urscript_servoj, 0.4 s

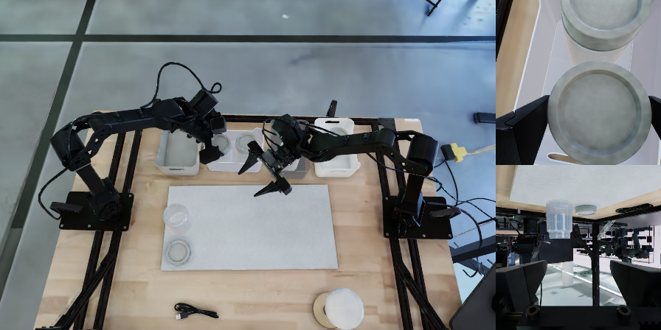R joints -22 109 63 14 -54 -26, 55 22 154, -55 78 -31, -82 -57 1, 79. L joints 39 96 65 -31 15 26, 210 120 104, 8 -50 -86, -99 -15 0, 73. Camera -301 17 1019, 43 1 -90, 3 -100 0
servoj([-0.3797, 1.8958, 1.1075, 0.2408, -0.9434, -0.4518]) # right
rq_move(2) # right
servoj([0.6801, 1.6710, 1.1260, -0.5353, 0.2579, 0.4473]) # left
rq_move(22) # left

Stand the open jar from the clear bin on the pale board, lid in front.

rq_move(0) # right
servoj([0.6910, 1.6120, 1.2941, -0.7642, 0.2641, 0.4565]) # left
rq_move(66) # left
